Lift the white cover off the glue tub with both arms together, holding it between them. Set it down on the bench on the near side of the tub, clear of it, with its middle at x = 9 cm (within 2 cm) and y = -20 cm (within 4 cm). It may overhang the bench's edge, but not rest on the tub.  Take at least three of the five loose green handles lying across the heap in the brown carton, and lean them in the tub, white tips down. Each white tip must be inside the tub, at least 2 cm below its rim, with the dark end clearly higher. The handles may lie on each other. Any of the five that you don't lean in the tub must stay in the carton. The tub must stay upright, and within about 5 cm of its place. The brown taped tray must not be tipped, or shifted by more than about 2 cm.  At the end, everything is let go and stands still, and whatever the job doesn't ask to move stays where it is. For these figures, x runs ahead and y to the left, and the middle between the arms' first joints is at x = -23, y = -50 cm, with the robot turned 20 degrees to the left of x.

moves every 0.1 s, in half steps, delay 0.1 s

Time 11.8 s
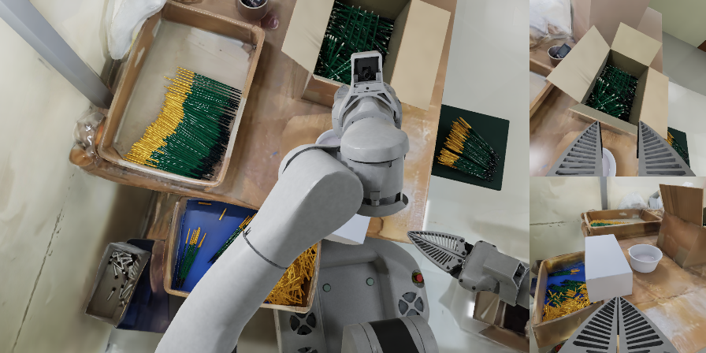C581 R595704247430555546555500584000e694657137 L560662322522577560597475496054e490602208

L564502614511520520500
L562514611509522520500e587464590
L554542598507520519500e586470576
L548548596509516519500
L541582568505510513500
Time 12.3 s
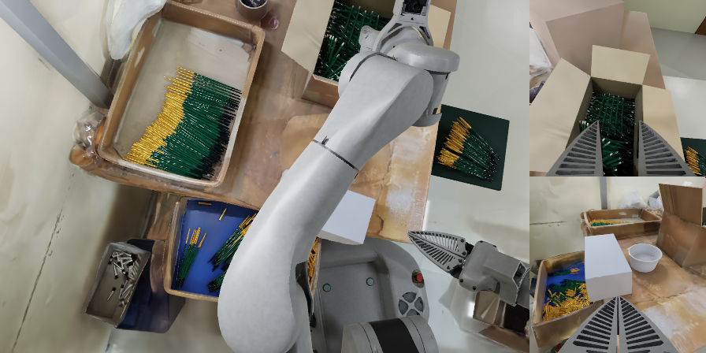C581 R595704247431556546555500584000e694657137 L572670350518576563598494479054e509599229

L535600551502508508500
L521604536501506506500
L514598523501504506500
L512584516
L511570512500502502500e537534508
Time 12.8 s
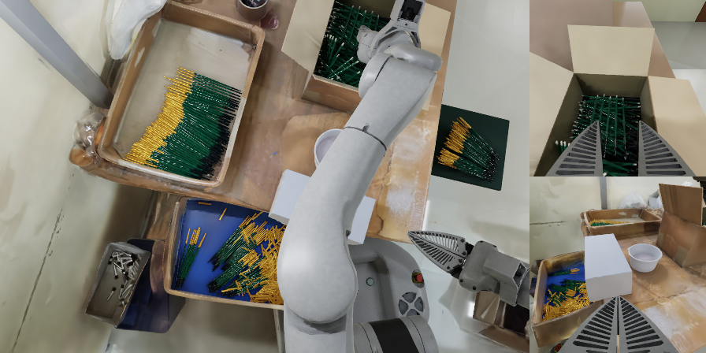C581 R595704247431556546555500584000e694657137 L577694359517575564597500474054e524603236

L507552511e530526505
L507548502499502502500
L503528503
L502516501
L500510500
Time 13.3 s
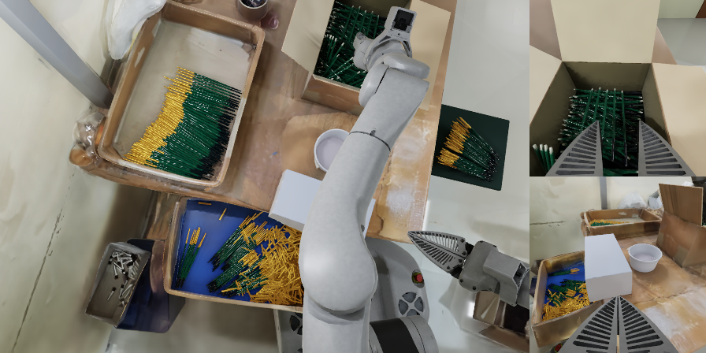C581 R595704247431556546555500584000e694657137 L579702361517575564596501473054e529607237

L498508499
L498504500
L498504499
hold
hold
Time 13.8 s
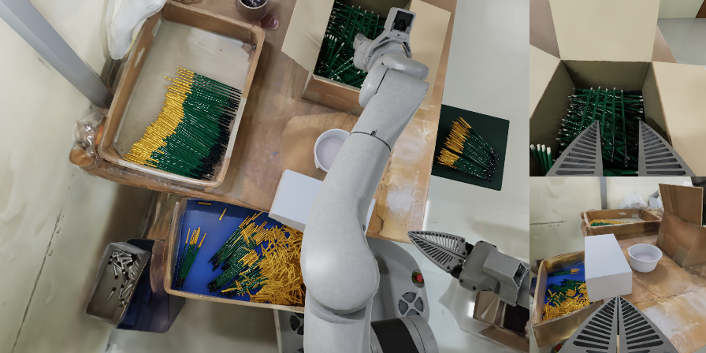C581 R595704247431556546555500584000e694657137 L579703361517575564596501473054e530607237

hold
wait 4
L499504502
L497508505
L498508507
L501502506
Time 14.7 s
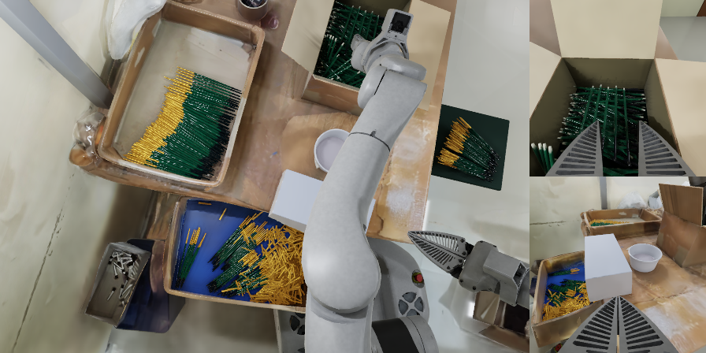C581 R595704247431556546555500584000e694657137 L578705361516576563596502473054e531607237

L499500506502502500500
L500502508
L496504509
L499502506
L501500506
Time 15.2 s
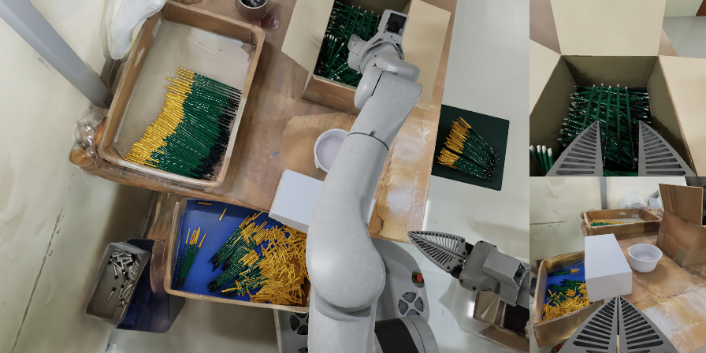C581 R595704247431556546555500584000e694657137 L577706362517575564596502472054e532607238

L499504506
L499504506
L501504504
L503506503
L502508501
